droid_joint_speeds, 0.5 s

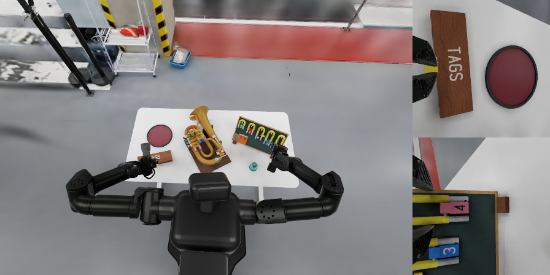R joints -101 -83 128 -113 66 -1 47, 497 -453 131, 63 -27 -73, 39 92 0, 53. L joints -20 98 -52 -135 115 10 47, 357 364 110, 48 9 -87, 18 -98 0, 11. Camera -147 -10 1415, 47 3 -88, 5 -100 -1

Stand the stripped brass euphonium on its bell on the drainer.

[-0.02, -0.13, -0.01, -0.17, 0.06, -0.02, 0.09, 0.43, -0.17, -0.10, 0.24, -0.05, 0.22, 0.27, 0.19, 0.69]
